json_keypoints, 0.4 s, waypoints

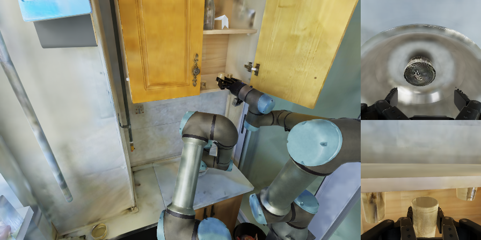R 548 -109 786, 98 17 14, -17 99 -2, 37. L 656 -41 111, 45 -1 -89, 1 100 -1, 88. Camera -269 436 1055, 82 -31 -49, -35 -94 0
{"right": {"points": [430.6, -128.9, 768.8, 552.5, -136.7, 786.4, 542.9, -80.6, 785.2]}, "left": {"points": [601.3, -39.6, 217.9, 656.4, 12.8, 110.6, 655.1, -94.8, 111.4]}}

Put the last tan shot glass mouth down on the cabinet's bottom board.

{"right": {"points": [446.7, -126.1, 766.4, 565.5, -116.1, 783.4, 562.1, -96.1, 783.3]}, "left": {"points": [607.0, -43.2, 206.1, 658.5, 10.0, 97.4, 658.2, -97.5, 97.9]}}
